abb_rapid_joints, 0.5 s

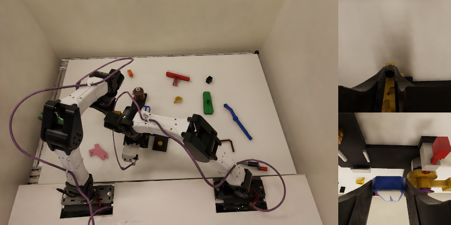R joints 67 131 115 -72 14 -103, 253 87 89, 24 -6 -97, 18 98 -2, 48. L joints -18 109 84 -68 -29 -95, 345 252 88, 11 48 -87, 97 -24 -1, 12. Camera -169 -24 945, 51 -1 -86, -4 -100 -1
T_ROB_R: MoveAbsJ [66.6,130.8,115.0,-72.1,14.3,-103.1], vmax, fine, tool0;
T_ROB_R: g_MoveTo 47.6;
T_ROB_L: MoveAbsJ [-18.0,108.9,83.6,-67.6,-29.5,-94.6], vmax, fine, tool0;
T_ROB_L: g_MoveTo 11.8;

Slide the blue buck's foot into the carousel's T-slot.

T_ROB_R: MoveAbsJ [64.1,131.1,113.6,-69.6,16.2,-105.7], vmax, fine, tool0;
T_ROB_R: g_MoveTo 32.1;
T_ROB_L: MoveAbsJ [-18.0,109.1,83.3,-65.7,-28.9,-95.3], vmax, fine, tool0;
T_ROB_L: g_MoveTo 0.0;
